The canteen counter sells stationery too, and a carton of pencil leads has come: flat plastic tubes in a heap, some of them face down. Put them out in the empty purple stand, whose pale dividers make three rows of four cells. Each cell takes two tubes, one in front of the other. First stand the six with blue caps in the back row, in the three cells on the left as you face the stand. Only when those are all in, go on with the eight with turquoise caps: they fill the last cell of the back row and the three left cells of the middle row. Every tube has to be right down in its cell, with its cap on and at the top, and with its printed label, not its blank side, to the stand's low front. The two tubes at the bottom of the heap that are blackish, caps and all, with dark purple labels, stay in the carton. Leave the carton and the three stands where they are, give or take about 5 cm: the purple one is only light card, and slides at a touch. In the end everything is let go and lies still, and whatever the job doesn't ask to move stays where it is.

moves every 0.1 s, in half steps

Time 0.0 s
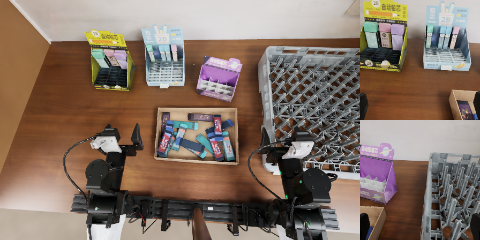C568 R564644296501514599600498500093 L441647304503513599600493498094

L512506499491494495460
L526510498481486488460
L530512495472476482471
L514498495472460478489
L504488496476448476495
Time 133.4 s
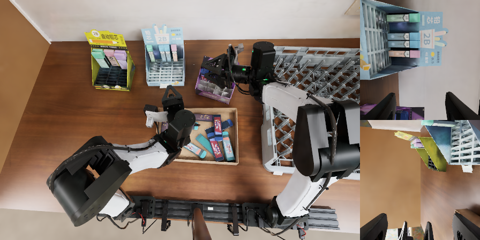C568 R511643352408521534521598497060 L479649334479515597500401516043

R574444519512516501500 L531526485481524514500
R584440522512518499500 L533528483480526518500
R570440518512516499500 L531518485485522511500
R570436520516516501500 L531518485485524511500
R574432523518516498500 L533520487481524514500
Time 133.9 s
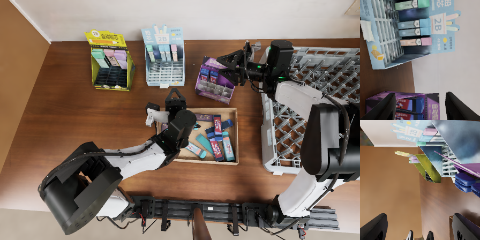C568 R524643356413522543521597493060 L482652332489525596511404526043

R585434526516518499500 L537518487479526516500
R572432524518516498500 L533512491487522511500
R571430526520516498500 L537504493489522509500
R577434527520516498500 L537508491485524511500
R585434532520518496500 L539508488481526514500
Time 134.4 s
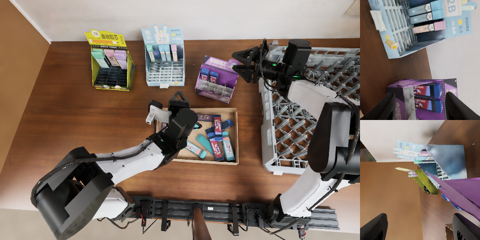C568 R538642360418522553520597490060 L486655331497536593523409535043

R573438530520516496500 L535502491487522509500
R573448530516516497500 L539504490485526511500
R577460529514516497500 L545512488479532516500
R558460525514512497500 L549514486474536520500
R542468520510508497500 L553510485474540520500
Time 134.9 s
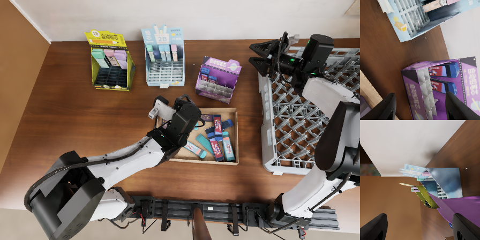C568 R551638364424520562520598492060 L491657328507550586540419543043

R519476514508504497500 L553508485474540518500
R513476511508502497500 L553508485474540518500
R513478511508502497500 L553510483472540521500
R513478511508502497500 L553516485472540521500
R509482507506502497500 L551524485470540523500
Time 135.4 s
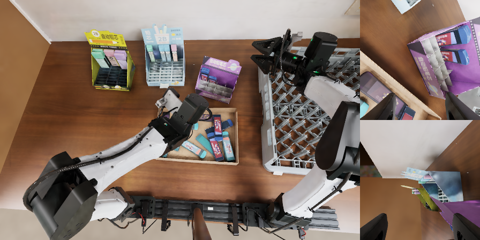C568 R552637365424519563520598494060 L499657326518566573560434545043

R504488504 L549534484468540525500
R504494502 L547534482468540525500
R504494502 L547530484470540523500
R504494502 L547532484470540523500
R504496500 L545532484468540523500
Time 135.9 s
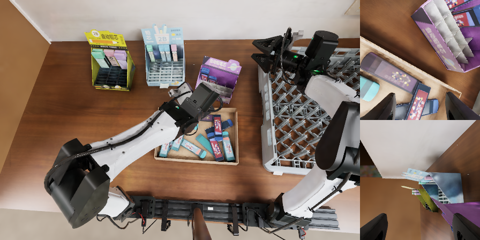C568 R552636365425519563521598495060 L506660323520583552580455540043

R502496500 L545534482468540523500
L545532482468540523500
L545532482470540523500
L547534482470540523500
L544534480470538523500
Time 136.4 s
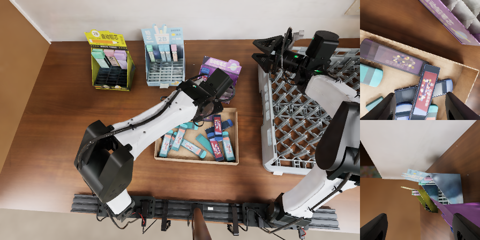C568 R552636366425519563521598495060 L512662321515594530593476528043

L546536478468540523500
L546534476470538521500
L542534480474534518500
L536532481477530516500
L527530484485522511500
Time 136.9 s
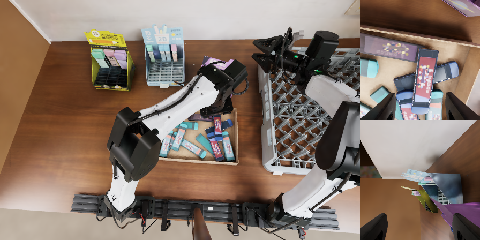C568 R552636366425519563521598495060 L519664319508599512599491512043

L522530482485520509500
L520530480483518514500
L524532480481520514500
L526536480481520514500
L520534482485516511500
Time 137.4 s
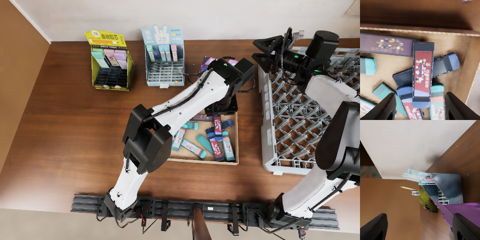C568 R552636366425519563521598495060 L521665318502600504600498502043

L515532485489510509500
L509528485491506507500
L507528485493504507500
L507530483493504507500
L507530483493504507500
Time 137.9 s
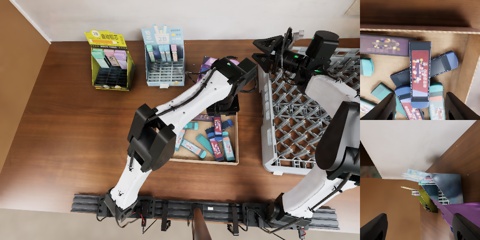C568 R552636366425519563521598495060 L523666318501600503600499500043

L505526486492504505500
L501516492
L500504498
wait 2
L496508502498498500500
L494518503496498498500
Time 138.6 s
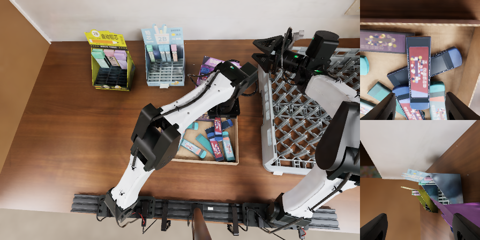C568 R552636366425519563521598495060 L523668316500600500600500498043

L494530501494496499500
L493540495490498499500
L489544493490498499500
L489538495492498501500
L488532497492496501500
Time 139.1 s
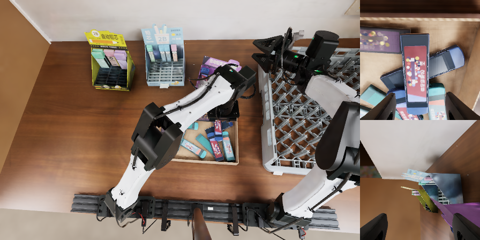C568 R552636366425519563521598495060 L524673315501600496600499498043

L488528499494496501500
L488532499492496501500
L486534499492498501500
L488534499492498501500
L488532499494498501500
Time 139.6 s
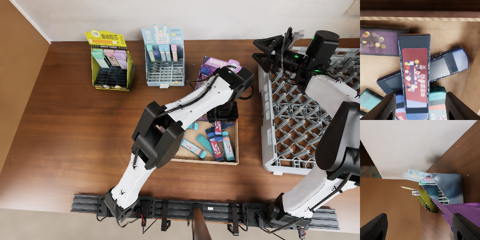C568 R552636366425519563521598495060 L524676314502600493600497498043

L488526499494498501500
L488520499
L488516501
L488516501
L486516501
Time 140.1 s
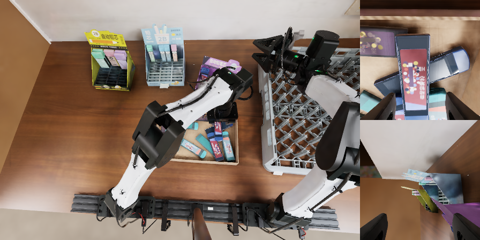C568 R552636366425519563521598495060 L524677314503600492600497498043

L486516501
L490512503
L494506503
hold
hold
